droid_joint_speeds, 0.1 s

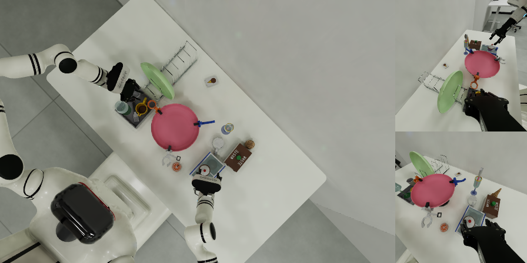R joints 21 69 49 115 45 -52 -151, 348 -206 129, 43 25 -87, 52 -85 1, 66. L joints -46 -52 -30 -84 51 -39 65, 386 205 192, 23 -49 -84, -92 -38 -3, 21. Camera 368 -105 1354, 6 4 -100, 68 -73 1

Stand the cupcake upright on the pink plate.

[-0.16, 0.13, -0.06, 0.33, -0.37, -0.21, 0.25, 0.01, 0.00, 0.00, 0.00, 0.00, 0.00, 0.00, 0.00, 0.67]
